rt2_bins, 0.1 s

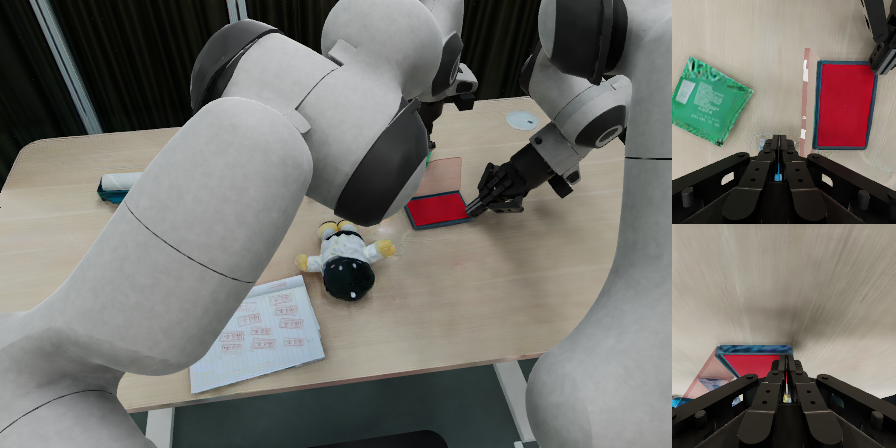R 521 -275 31, -10 70 -71, -99 -14 0, 2. L 627 -166 84, 0 1 -100, -99 -13 0, 1. Camera -138 40 740, 67 -4 -74, -7 -100 -1

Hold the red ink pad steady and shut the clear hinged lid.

0 128 128 128 128 128 128 254 128 128 128 128 128 128 254
